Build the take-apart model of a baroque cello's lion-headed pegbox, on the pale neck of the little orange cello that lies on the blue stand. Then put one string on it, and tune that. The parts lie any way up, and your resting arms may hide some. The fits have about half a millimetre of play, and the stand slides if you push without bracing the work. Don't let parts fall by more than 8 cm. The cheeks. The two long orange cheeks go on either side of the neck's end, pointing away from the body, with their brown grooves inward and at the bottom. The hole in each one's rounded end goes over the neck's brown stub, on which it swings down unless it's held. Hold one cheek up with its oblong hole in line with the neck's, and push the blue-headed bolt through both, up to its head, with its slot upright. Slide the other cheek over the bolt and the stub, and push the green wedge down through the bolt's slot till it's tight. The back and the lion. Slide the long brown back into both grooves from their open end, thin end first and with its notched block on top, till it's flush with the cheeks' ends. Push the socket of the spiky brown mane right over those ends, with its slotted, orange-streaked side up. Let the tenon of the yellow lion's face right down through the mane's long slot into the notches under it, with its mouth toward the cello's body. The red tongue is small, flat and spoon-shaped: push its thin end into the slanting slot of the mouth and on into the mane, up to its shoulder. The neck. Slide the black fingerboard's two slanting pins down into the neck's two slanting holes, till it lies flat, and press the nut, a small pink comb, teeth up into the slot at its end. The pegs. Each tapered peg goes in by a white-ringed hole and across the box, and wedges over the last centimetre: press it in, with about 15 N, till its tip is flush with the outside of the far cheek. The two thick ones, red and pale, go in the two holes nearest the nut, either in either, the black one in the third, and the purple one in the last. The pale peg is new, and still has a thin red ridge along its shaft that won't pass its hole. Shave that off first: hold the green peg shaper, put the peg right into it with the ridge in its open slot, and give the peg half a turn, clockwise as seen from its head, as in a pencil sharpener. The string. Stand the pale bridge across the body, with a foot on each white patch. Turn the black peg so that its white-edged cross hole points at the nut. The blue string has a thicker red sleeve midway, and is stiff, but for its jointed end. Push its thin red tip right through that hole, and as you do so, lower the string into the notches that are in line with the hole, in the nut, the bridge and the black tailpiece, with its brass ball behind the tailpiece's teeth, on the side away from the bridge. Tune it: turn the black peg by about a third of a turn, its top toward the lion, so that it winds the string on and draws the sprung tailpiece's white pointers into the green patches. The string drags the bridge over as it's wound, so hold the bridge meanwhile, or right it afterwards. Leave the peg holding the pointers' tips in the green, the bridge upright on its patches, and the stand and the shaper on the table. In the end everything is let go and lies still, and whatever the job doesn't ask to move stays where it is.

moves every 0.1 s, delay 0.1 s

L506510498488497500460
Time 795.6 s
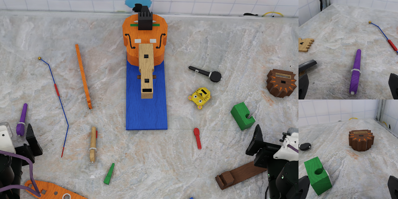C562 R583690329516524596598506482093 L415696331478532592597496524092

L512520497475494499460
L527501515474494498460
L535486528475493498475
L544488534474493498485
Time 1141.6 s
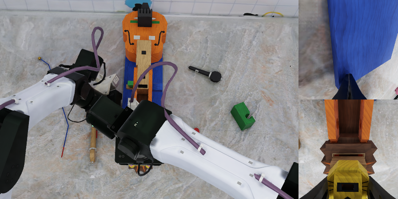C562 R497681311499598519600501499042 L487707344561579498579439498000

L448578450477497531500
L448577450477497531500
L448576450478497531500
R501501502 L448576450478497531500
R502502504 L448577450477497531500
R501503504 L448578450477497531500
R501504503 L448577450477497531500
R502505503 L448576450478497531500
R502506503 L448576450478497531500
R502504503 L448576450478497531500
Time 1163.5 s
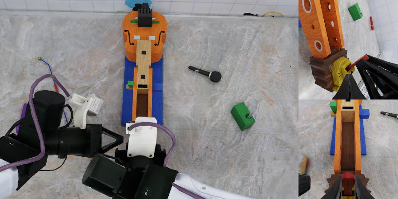C562 R498675315501561579600501498015 L488673316585549520553421468000

R499519492497499498490
R499519493497499497490
R500519493497499497490
R500518493496498496490
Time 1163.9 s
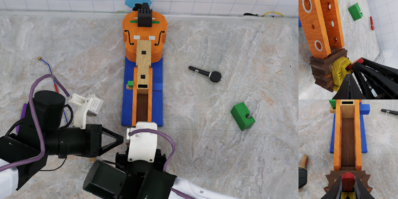C562 R498676315501560580600502498015 L488673316585549520553421468000

R500517493496498496490
R502524489492497494490
R504532485488496492490
R503530486488496492490
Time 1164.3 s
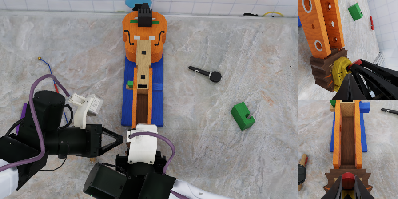C562 R498677314501560580600502498015 L488673316585549520553421468000

R502527488490496492490
R501515495495498495490
R500504502499501498490
R500505502
R500505501
R500505501
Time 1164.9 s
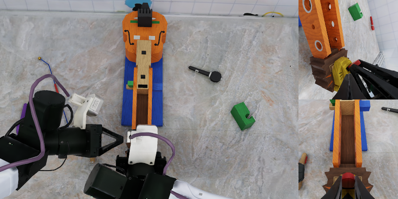C562 R498677314501561579600502498015 L488673316585549520553421468000

R500505501
R500506501499500497490
R500506501499500497490
R500505501499500497490
R501505501
R501503501
R500503501
